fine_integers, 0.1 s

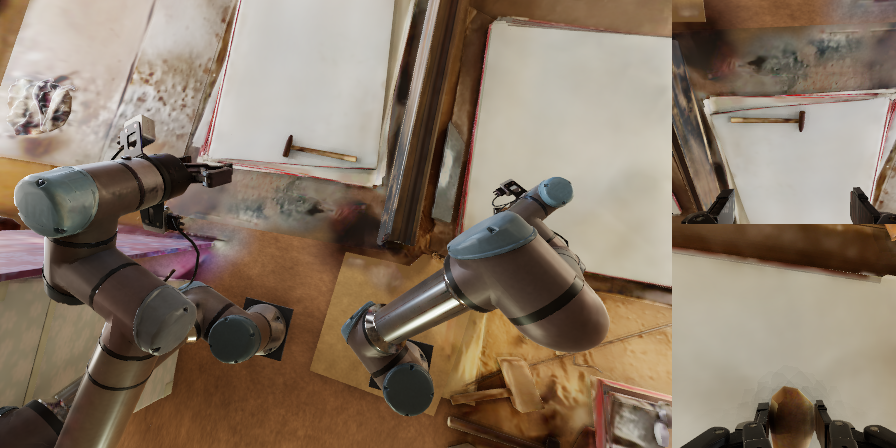R 538 -485 31, 0 -1 -100, -17 99 -1, 38. L 374 283 564, 52 -1 -86, 0 100 -1, 88. Camera 213 -87 1136, 16 15 -98, 23 -97 -11
53795,-48467,3074,-2711,31268,-116,3836,37380,28335,56445,-20,25982,-151,8759

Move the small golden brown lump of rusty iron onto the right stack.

53887,-48402,2623,-2713,31297,-95,4,37380,28334,56443,-19,25983,-151,8760
